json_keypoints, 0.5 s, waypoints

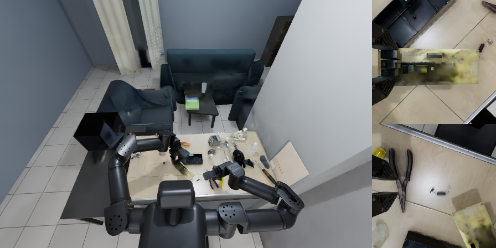R 324 -240 105, 17 16 -97, 91 37 22, 19. L 438 30 100, -16 -5 -99, -73 67 8, 43. Camera -90 -58 1208, 64 2 -77, 2 -100 -1
{"right": {"points": [303.4, -258.5, 221.8, 305.8, -246.7, 100.8, 341.4, -232.4, 109.3]}, "left": {"points": [456.5, 36.6, 217.9, 414.7, 51.3, 102.1, 460.8, 9.0, 97.1]}}

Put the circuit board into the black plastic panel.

{"right": {"points": [303.2, -258.5, 221.9, 305.4, -246.5, 100.9, 341.4, -232.3, 109.5]}, "left": {"points": [469.7, 32.6, 215.0, 426.6, 26.7, 100.8, 469.4, 9.9, 95.0]}}
